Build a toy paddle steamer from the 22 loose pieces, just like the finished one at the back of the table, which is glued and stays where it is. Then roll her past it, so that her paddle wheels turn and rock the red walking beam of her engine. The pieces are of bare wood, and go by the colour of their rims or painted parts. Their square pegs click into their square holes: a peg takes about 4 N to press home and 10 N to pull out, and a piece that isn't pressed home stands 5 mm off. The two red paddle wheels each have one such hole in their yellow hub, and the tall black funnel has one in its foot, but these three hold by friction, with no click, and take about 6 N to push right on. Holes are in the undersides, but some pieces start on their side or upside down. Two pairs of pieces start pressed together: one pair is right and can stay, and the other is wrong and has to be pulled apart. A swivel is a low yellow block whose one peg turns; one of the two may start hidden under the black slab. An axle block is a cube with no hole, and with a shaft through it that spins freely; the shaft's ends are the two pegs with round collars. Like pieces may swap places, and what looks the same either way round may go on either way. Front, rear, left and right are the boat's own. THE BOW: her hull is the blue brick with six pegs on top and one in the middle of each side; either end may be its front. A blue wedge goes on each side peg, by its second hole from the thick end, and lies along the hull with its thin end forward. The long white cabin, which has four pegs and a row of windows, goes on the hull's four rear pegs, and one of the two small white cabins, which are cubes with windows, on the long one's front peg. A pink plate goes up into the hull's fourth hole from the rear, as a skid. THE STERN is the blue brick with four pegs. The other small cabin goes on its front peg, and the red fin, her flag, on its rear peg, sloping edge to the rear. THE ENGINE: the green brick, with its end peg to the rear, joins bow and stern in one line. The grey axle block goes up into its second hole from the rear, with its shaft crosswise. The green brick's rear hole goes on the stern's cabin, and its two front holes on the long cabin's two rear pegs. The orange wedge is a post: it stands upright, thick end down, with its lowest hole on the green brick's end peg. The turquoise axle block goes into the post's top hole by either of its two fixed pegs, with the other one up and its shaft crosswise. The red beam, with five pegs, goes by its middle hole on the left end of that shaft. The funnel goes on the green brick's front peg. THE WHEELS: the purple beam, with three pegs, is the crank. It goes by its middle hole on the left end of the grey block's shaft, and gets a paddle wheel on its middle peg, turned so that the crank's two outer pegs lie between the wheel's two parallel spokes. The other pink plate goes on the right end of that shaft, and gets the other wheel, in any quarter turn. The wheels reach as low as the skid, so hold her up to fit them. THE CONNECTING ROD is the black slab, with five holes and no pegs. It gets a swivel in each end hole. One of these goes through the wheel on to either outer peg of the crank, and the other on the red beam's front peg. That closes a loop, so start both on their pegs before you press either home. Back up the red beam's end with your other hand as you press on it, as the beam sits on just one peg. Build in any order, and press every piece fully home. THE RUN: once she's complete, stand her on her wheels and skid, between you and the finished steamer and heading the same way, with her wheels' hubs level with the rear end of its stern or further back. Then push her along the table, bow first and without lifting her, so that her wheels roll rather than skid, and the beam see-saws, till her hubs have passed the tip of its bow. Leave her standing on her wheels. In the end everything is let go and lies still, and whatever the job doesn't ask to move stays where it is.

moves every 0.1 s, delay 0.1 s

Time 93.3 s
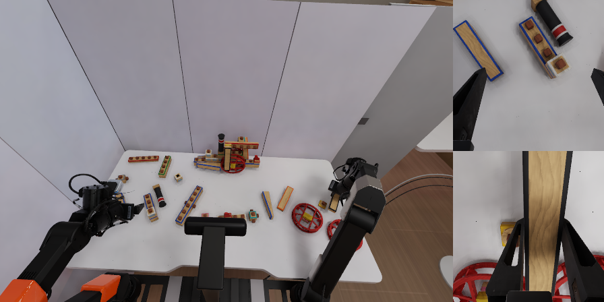C546 R634690367512598517583500444031 L418660339503572569600501495097

R498498500
R498498500
R498498500
R498498500
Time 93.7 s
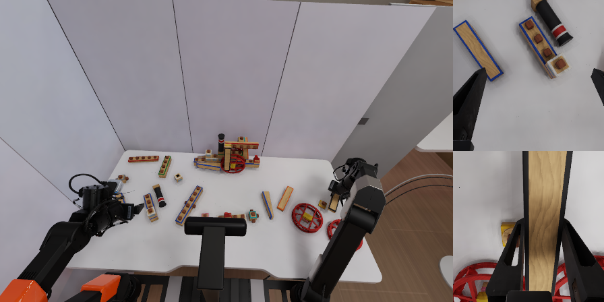C546 R633690367511598517583500444031 L418660339503572569600501495097

hold
hold
R497501510
R495503519
R496504518
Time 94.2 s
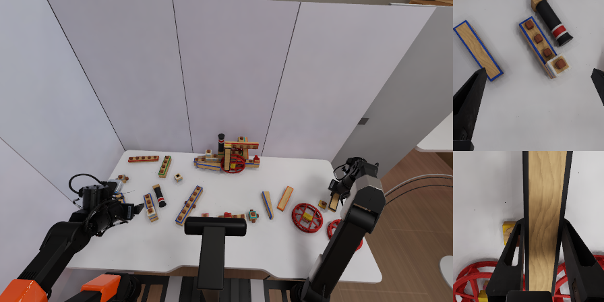C546 R633689368511598518583501444031 L418660339503572569600501495097

R495508515
R496506514
R497505514
R496506512
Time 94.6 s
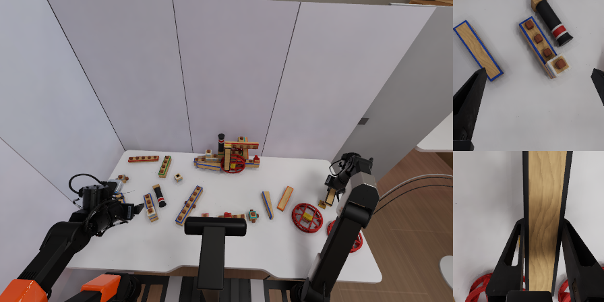C546 R631690375511598519583502444031 L418660339503572569600501495097

R498505508
R501504503
R504504499499500501490
R502505499
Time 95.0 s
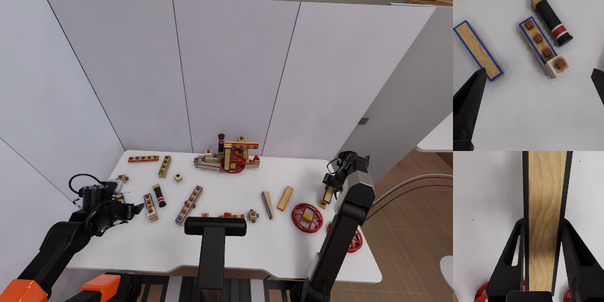C546 R631691377511598518583501444031 L418660339503572569600501495097

R500507501500500499490
R498506502
R498503501
R499498502
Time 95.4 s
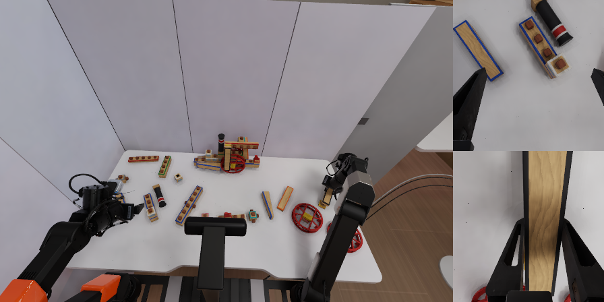C546 R631694377510598517583501444031 L418660339503572569600501495097

R500498502
R500498501
hold
hold
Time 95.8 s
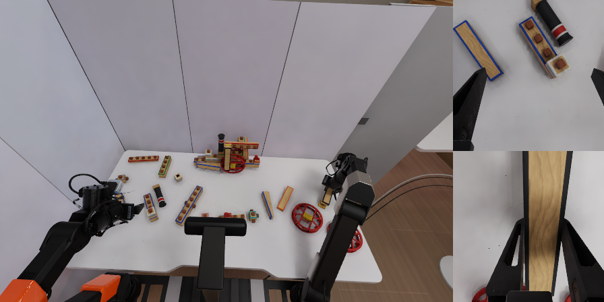C546 R631694377510598517583501444031 L418660339503572569600501495097

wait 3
R499501501
R499503502501501499490
R499503501
R499502499
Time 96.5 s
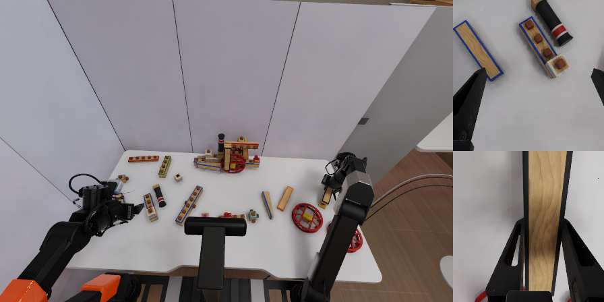C546 R631694378512598519583501444031 L418660339503572569600501495097

hold
R500502499
R500503499
R500504499
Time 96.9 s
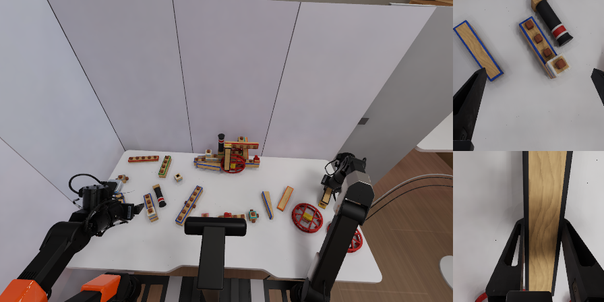C546 R631695378512598519583501444031 L418660339503572569600501495097

R500505499
R500505499
R500504499
R500504499
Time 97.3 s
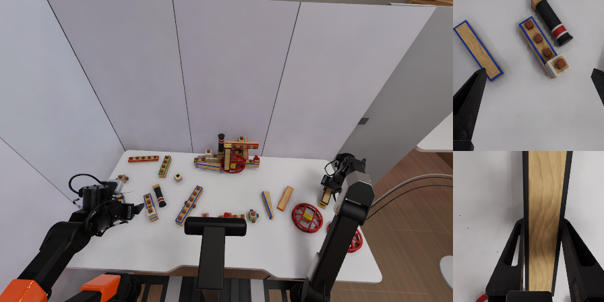C546 R631695378512597519583501444031 L418660339503572569600501495097

R500504499
R500503499
R500503499
R500503499
R500503499
R500503499
R500503499
R500502499
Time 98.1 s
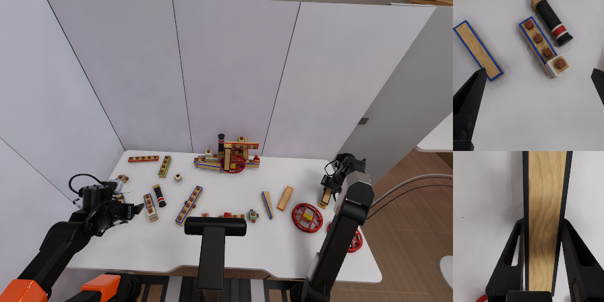C546 R631695378512597520583501444031 L418660339503572569600501495097

hold
hold
R500499500
R500496501
R497492500499500500490
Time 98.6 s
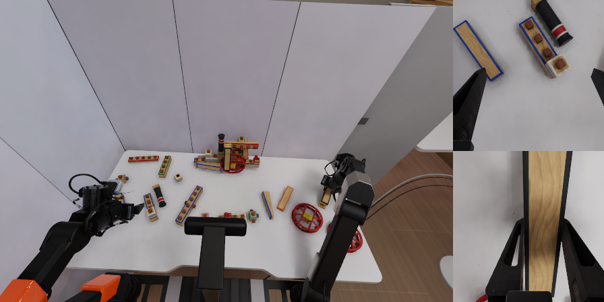C546 R631695378512598518583501444031 L418660339503572569600501495097

R495488499499500499490
R496488501
R498491502
R501496501
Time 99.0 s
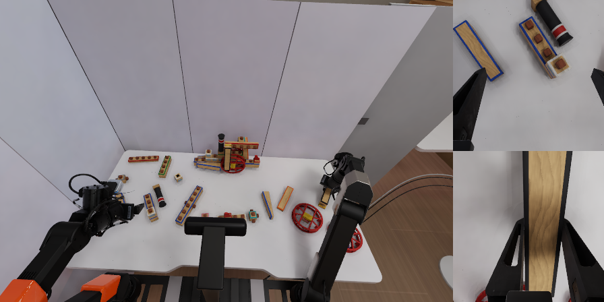C546 R630694377512598516583499444031 L418660339503572569600501495097

R502499500
R503500500502500500490
R502497501
R502495501
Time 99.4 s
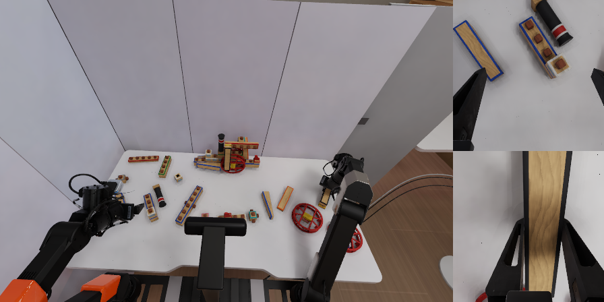C546 R630696377512598516583499444031 L418660339503572569600501495097

R501494501
R501494501
R501494501
R501494501
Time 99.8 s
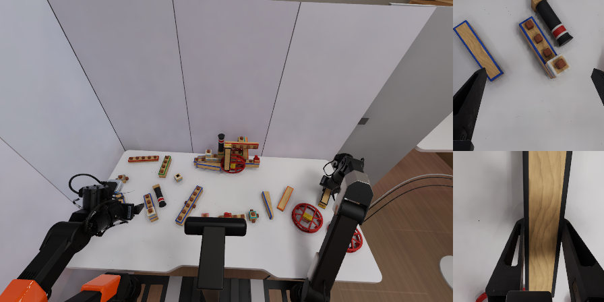C546 R630695377512598517582500443031 L418660339503572569600501495097

R501496501
R501497501
R500497501
R500498501
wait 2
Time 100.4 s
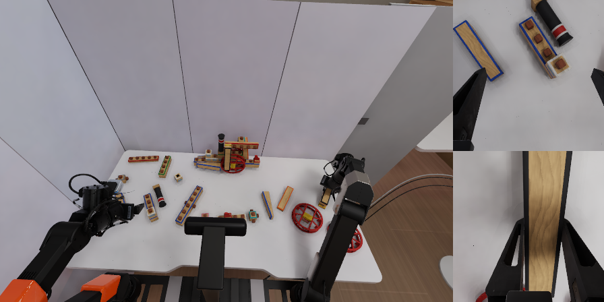C546 R630695377512598517582500443031 L418660339503572569600501495097

hold
R502499500501500500490
R503498499502500499490
R503498499
R501499499
R501499500
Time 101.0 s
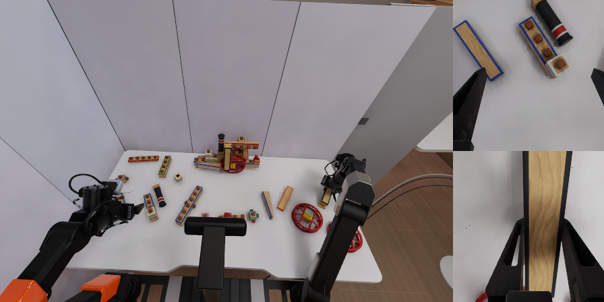C546 R631694377513597519582501443031 L418660339503572569600501495097

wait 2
R501501498500501501490
R502501498
R502501499
R500501500
R499503500
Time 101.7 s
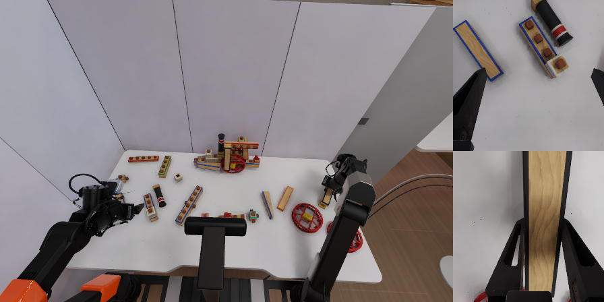C546 R632694377512597519582501443031 L418660339503572569600501495097

R499504500
R499504501
R499505501
R499504501
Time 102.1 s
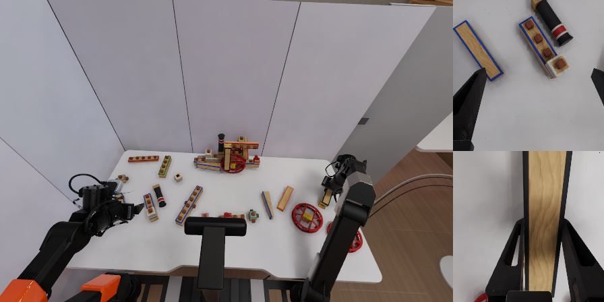C546 R632695377513597520582501443031 L418660339503572569600501495097

R499503501
R500503501
R500503501
R499503501
R500503501
R500503500
R500502500
R500502500
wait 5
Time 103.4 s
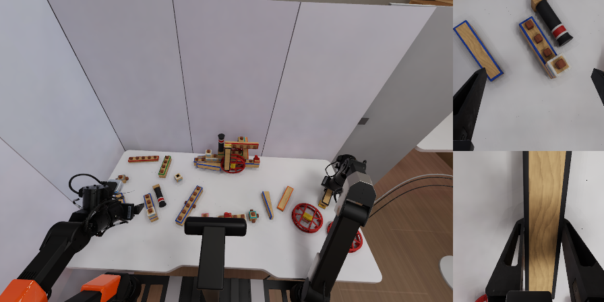C546 R632696377512597520582501443031 L418660339503572569600501495097

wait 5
R500497500
R500495500
R499490501501501499490
R498486502502501498490
R499486502502501498490
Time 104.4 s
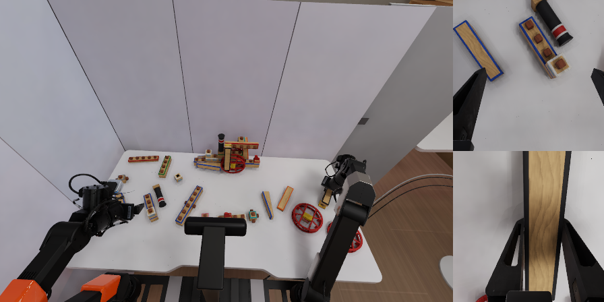C546 R632696377512597519582501442031 L418660339503572569600501495097

R499489501
R502488490
R503486479
R504482475
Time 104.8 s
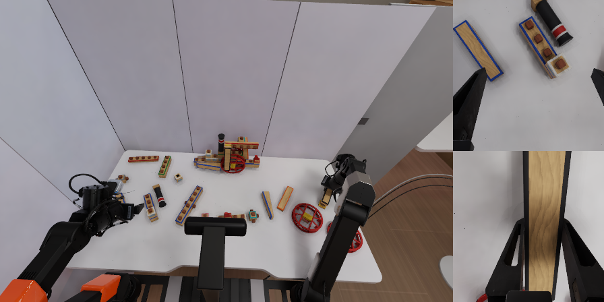C546 R631695374512598518581500442031 L418660339503572569600501495097

R505479478503500498490
R503481484504500498490
R502483487503500498490
R502485488
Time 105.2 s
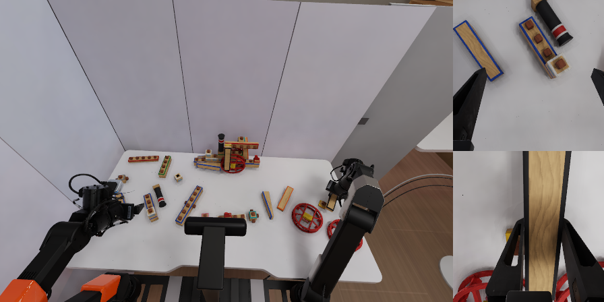C546 R633692367513597519581500442031 L418660339503572569600501495097

R502486490
R502487491
R501488492
R501489493
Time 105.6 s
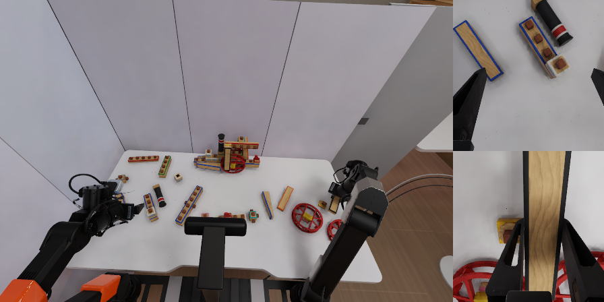C546 R633690364513597519581500442031 L418660339503572569600501495097

R501492496
R501495499
R500496499
R500494499
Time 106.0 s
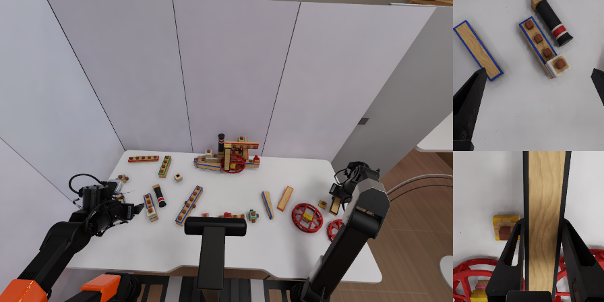C546 R633691363513597519581500442031 L418660339503572569600501495097

R500492500
R500492500
R500492500
R500492500
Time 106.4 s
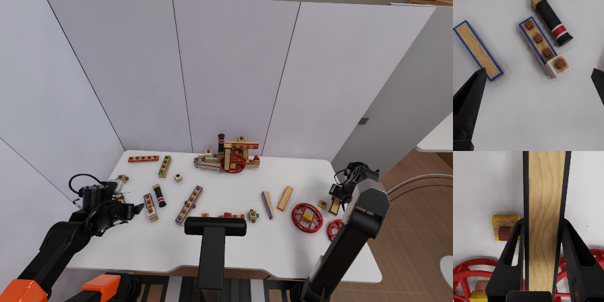C546 R633690363514597519581500442031 L418660339503572569600501495097

R500494500
R500496500
R500498500
hold
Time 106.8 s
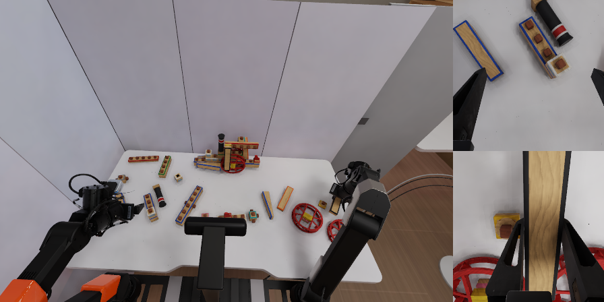C546 R633689363514597521581500442031 L418660339503572569600501495097

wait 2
R499501509
R497502519
R496504525501500500490
R494510526
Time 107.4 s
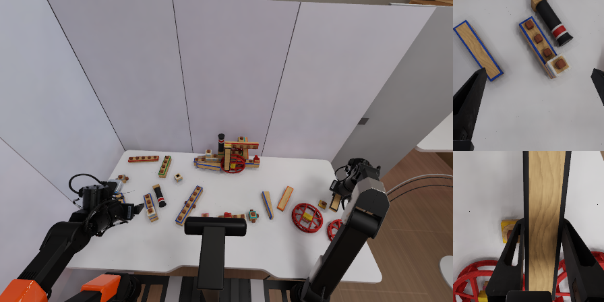C546 R633687368515596523581501442031 L418660339503572569600501495097

R497509515
R497508514
R497507514
R497506516499500499490
